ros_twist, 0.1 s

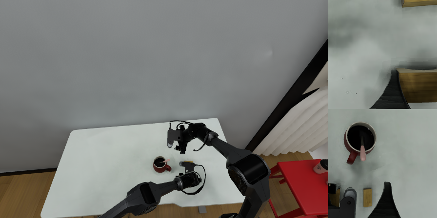R 380 -106 260, 27 34 -90, 96 -12 24, 61. L 264 -166 21, 34 -6 -94, -19 -98 0, 58. Camera -45 -29 1039, 65 -3 -76, -8 -100 -3

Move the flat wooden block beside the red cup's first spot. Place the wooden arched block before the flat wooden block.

right_twist: {linear: {x: 0.000, y: 0.000, z: 0.000}, angular: {x: 0.00, y: 0.00, z: 0.00}}
right_gripper: {position: 0.062}
left_twist: {linear: {x: -0.005, y: -0.005, z: 0.008}, angular: {x: 0.03, y: -0.01, z: -0.02}}
left_gripper: {position: 0.049}
